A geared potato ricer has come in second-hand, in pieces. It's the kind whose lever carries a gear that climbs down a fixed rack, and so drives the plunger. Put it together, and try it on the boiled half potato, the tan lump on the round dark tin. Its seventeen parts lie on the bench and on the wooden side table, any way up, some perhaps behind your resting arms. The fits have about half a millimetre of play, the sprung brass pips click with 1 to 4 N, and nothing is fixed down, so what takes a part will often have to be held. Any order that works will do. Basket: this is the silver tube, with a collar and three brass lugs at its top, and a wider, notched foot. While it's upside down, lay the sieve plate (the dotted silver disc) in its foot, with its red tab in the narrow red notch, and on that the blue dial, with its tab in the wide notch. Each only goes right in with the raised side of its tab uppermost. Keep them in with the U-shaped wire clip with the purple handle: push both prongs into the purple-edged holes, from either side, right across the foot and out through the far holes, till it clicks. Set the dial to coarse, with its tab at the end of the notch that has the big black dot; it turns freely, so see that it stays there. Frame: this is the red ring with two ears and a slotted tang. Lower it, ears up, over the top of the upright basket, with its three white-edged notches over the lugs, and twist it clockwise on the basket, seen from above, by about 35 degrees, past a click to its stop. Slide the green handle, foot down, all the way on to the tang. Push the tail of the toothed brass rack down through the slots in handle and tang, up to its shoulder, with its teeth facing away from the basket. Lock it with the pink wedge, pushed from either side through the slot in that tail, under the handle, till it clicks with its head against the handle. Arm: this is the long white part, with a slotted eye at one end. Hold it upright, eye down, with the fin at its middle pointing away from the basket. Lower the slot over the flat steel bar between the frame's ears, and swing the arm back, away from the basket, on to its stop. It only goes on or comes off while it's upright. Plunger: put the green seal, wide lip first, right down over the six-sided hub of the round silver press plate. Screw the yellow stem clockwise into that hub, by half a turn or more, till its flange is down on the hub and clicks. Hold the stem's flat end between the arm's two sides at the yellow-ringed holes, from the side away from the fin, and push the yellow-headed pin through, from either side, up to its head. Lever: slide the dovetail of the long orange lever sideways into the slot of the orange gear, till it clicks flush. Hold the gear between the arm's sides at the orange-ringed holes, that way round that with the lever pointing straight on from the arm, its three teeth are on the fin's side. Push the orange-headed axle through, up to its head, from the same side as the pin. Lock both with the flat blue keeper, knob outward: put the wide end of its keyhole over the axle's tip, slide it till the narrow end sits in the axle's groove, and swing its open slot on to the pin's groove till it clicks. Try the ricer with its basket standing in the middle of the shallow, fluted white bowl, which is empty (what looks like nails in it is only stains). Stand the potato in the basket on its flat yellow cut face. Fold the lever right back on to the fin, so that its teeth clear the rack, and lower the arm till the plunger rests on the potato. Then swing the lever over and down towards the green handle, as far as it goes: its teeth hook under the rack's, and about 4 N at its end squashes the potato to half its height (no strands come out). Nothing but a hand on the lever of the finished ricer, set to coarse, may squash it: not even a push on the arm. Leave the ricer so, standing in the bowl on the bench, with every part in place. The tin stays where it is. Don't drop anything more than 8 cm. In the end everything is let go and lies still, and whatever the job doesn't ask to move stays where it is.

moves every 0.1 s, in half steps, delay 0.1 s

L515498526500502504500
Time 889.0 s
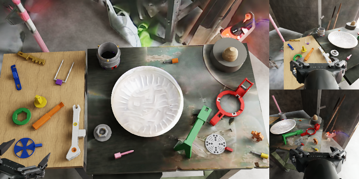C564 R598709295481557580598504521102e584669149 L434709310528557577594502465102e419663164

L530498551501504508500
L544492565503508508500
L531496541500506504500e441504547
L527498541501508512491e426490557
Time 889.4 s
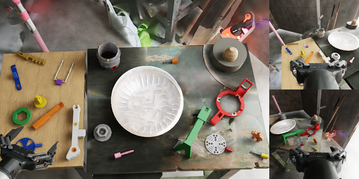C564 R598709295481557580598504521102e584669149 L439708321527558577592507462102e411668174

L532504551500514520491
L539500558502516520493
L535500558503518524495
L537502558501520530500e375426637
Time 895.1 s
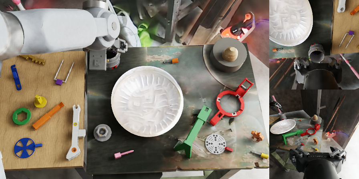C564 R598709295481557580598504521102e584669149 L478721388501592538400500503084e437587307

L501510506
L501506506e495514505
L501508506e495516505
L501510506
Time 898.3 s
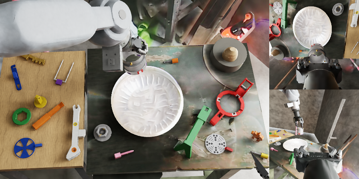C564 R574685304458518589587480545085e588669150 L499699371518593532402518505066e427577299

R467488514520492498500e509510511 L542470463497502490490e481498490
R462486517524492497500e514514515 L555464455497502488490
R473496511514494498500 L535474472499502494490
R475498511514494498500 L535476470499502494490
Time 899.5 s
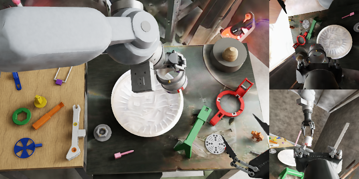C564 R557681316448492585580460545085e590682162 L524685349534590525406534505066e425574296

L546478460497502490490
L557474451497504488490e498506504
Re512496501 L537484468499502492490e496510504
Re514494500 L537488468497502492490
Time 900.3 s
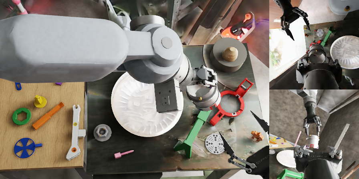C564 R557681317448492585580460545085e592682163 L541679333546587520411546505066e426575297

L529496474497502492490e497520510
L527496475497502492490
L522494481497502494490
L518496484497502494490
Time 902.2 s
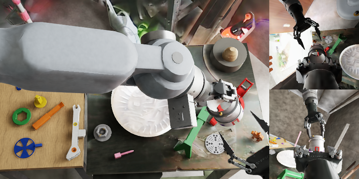C564 R556681317448492585580461546085e592683164 L550678325554583516416554505066e428578300

R487500526
R488500519498496502500
R490502517
R492500517
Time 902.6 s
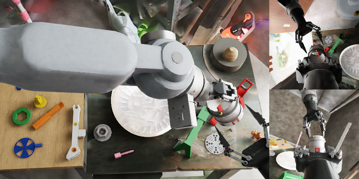C564 R554681322446492584579463548085e594686169 L550678325554583516416554505066e428578300

R495500511
R495500509
R495500509
R493498511
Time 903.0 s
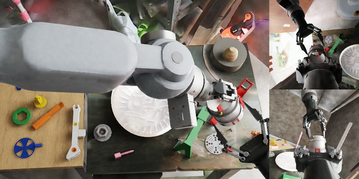C564 R553681323445492583579463549085e594688171 L550678325554583516416554505066e428578300

R495498511
R497500508
R497500508
R499500506
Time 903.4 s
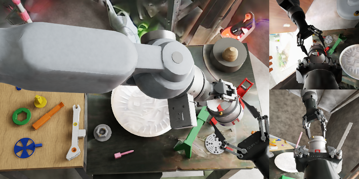C564 R552681325445492583579463549085e594689172 L550678325554583516416554505066e428578300

hold
R500500502500500500460
R500500502500500500460
R500500502500500500460
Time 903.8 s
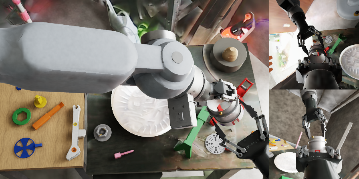C564 R552681325446492584579463548066e594689173 L550678325553583516416553505066e428578300

R498500500500500500460
R498502500500500500460
R498502498500500500460
hold
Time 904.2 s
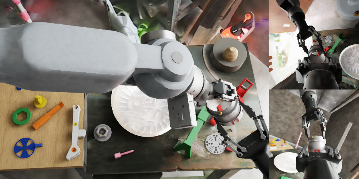C564 R552681325446492584579463548066e594689173 L550678325553583516416553505066e427578300

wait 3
L502500500500500500514
L502500500500500500511
L502500500500500500510
hold
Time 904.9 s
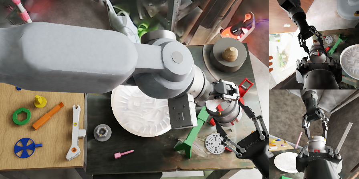C564 R552681325446492583579463548066e594689173 L551677325554583516416554505076e427578300

hold
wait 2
L488486497
L477470495
L465452492
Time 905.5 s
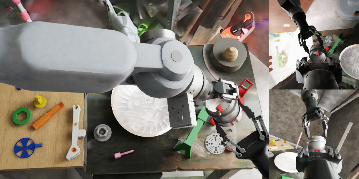C564 R552681325445492583579463548066e594689173 L549675325554583516416554504076e425578298

L456446489
L467460492e453502475
L456482503e449520480
L439498513
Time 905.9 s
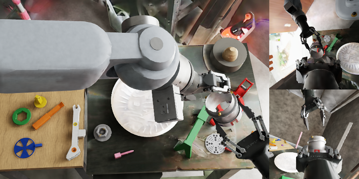C564 R552681325445492583579463548066e594689173 L541667325554583516416554505076e415577292

L430502520
R496500504503500490490 L430506520
R493500507508502479490 L430512520
R489494507511502477490 L430514518e438546471
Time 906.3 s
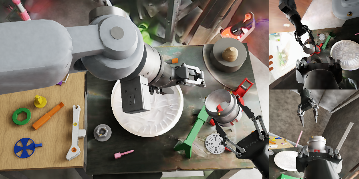C564 R552682326446495584577456547066e594689173 L527668330554583516416554505076e404583286

R484494504509500477490 L432518518e442550470
R485494506509500477490 L434524518
R485494506511500477490 L434526518
R483498506511500477490 L434530520
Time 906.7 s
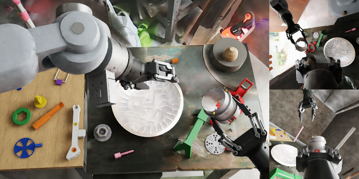C564 R550683327446499584568440543066e594690174 L513671334554583516416553505076e394591281

R483498506511500477490 L436532522
R483496506512500479490 L436534520e462548470
R481496506510498479490 L438536519e464550470
R479498507509498477490 L440540519
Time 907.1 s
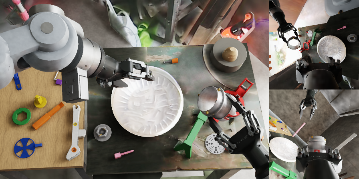C564 R547684329447502585557427538066e595691176 L500678338553583516416553505076e387598275

R481498508511498477490 L440540519
R481500508511498477490 L440544519
R481502508509498477490 L442546519500498498500
R479500507509498477490 L444548517
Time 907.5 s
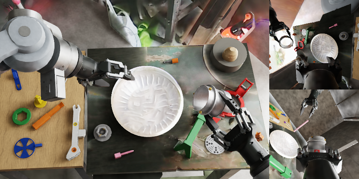C564 R544685331447506585543416533066e596692179 L489686342554582517416554506076e382605270

R477502509513498472490 L464532506
R473506511514498468490 L488512499
R469508514514496466490
R467508514514496466490
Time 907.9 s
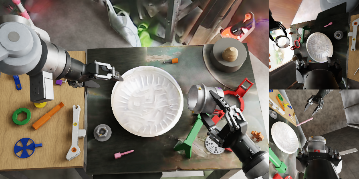C564 R540688333448511585522406526066e597693182 L485690344554582517416554505076e380607268

R469508514514496466490
R469512512512494464490
R469514514514494464490
R467514514514494464490
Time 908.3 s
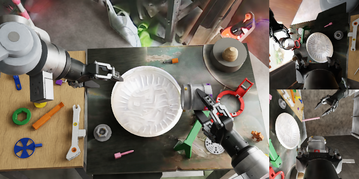C564 R535690336450516585495401516066e600695188 L485690343554582517416554505076e380607268

R467520514512492466490
R469520514512492466490
R469524514512492464490
R467524514512492464490 Le504488504
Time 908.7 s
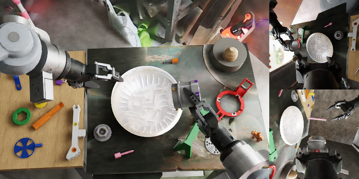C564 R530695339451522584470405507066e602696195 L485690343554582517416554505076e381607268

R469524514512490464490 Le504486504
R469526514510490465490
R469528514510490465490
R467526514512490464490 L502498504
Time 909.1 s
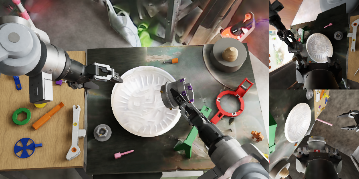C564 R525700342453527584446416497066e605698203 L484690343554582516416554505076e381606268

R469528514512488464490 L502498504
R469530512510488465490
R473530513510488465490
R471530511510486465490
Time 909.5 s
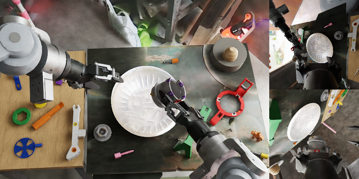C564 R520706345454533583427433486066e606698212 L485690343554582516416554505076e381605268

R475530513510486465490
R475530513510488465490
R477530513510488465490
R475530511510486465490 Le504488502
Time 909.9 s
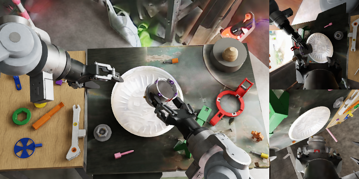C564 R515712348456538581414455475066e608698221 L485690343554582516416554505076e381605268

R477530511510484465490 Le504486502
R477530511510484465490
R479530510510484465490
R479530510510484467490
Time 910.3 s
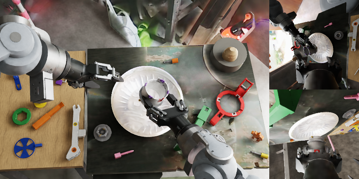C564 R511718350458543580409479463066e609697230 L485690343554582517416554505076e381604268

R483530508508484469490
R487530506507486473490e513484547
R491524505506490479490e513484541
R496522504503496488490
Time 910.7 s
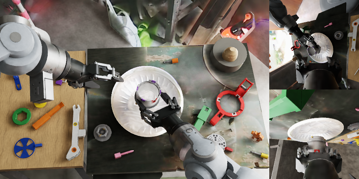C564 R509723351459547578411498454066e610695237 L485690343554582516416554505076e381603268

R498520502
R500518500 Le504488502
R498514500 Le504486502
R498512498e509492509
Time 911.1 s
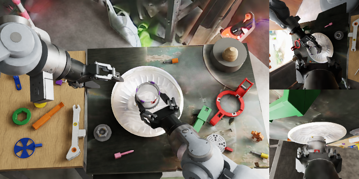C564 R509726352460548578411500454066e611694239 L485690343554582517416554505076e382602268

R498514498e509492511
R500512500
R502510500
R500504500
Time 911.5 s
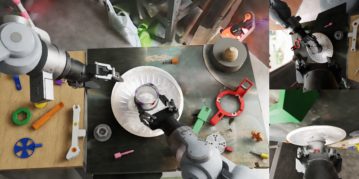C564 R508728352460548578411499454066e611693240 L485690343554582516416554505076e382602268

hold
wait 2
R500506500
R502510502
R502508502
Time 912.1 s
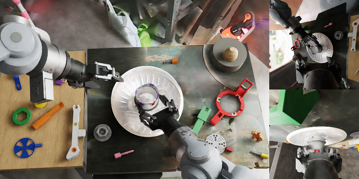C564 R508729352460548578411500454066e611693240 L485690343554582516416554505076e382602268

R502508500
R502510500502500498490
R502514502
R502516500
